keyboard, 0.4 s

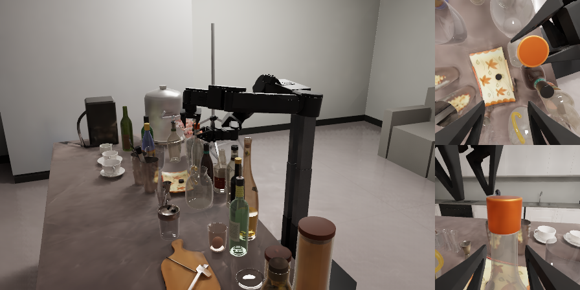R -108 646 1926, -88 -12 -47, -47 0 88, 46. L -136 577 1861, -4 97 22, 100 5 -4, 51. Camera 887, 0 34 94, 100 0 0

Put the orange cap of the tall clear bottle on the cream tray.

R> a1 f1 x34 L> d12 r15 w19 e7
